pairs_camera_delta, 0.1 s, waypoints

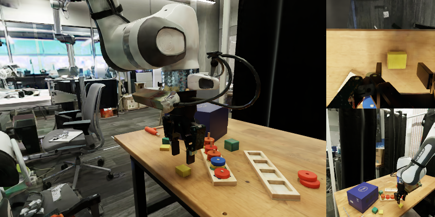R 49 121 493, 4 98 20, -54 -15 83, 53. Camera 269, -3 -98 -20

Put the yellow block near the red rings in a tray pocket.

position x=+2 y=+24 z=+6 rotation rx=-0.2 ry=-0.1 rz=+0.5 grip=+1
